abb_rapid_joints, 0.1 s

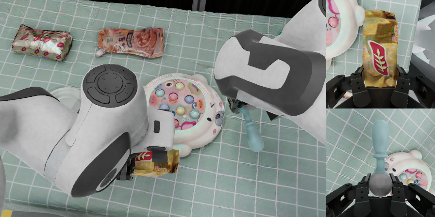R joints 5 4 5 -142 20 146 95, 468 -141 138, 0 20 -98, -55 82 17, 34. L joints -10 -13 -22 -164 -10 151 14, 307 79 118, 0 1 -100, -99 -14 0, 52. Camera 115 -31 840, 40 8 -91, 19 -98 0
T_ROB_R: MoveAbsJ [4.8,3.7,5.4,-141.9,20.0,145.7,95.2], vmax, fine, tool0;
T_ROB_R: g_MoveTo 34.0;
T_ROB_L: MoveAbsJ [-9.6,-13.2,-22.1,-164.4,-9.6,151.4,13.9], vmax, fine, tool0;
T_ROB_L: g_MoveTo 51.6;

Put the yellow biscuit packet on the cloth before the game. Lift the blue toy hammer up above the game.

T_ROB_R: MoveAbsJ [4.5,5.1,5.2,-140.7,20.4,145.4,95.1], vmax, fine, tool0;
T_ROB_R: g_MoveTo 0.0;
T_ROB_L: MoveAbsJ [-11.3,-6.0,-27.1,-162.7,-7.0,157.0,10.6], vmax, fine, tool0;
T_ROB_L: g_MoveTo 51.3;
